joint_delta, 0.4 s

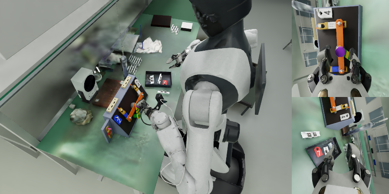R joints -151 -40 127 -122 -112 -15 -39, 273 -282 201, 60 73 -34, 62 -15 77, 36. L joints 101 -47 -52 -125 139 -9 -20, 321 88 137, 75 -50 -43, -50 -1 -87, 55. Camera 48 628 995, 26 -56 -79, -91 -41 0

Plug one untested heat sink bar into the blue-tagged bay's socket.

R500500500500500500500501 L578545479449464586518541
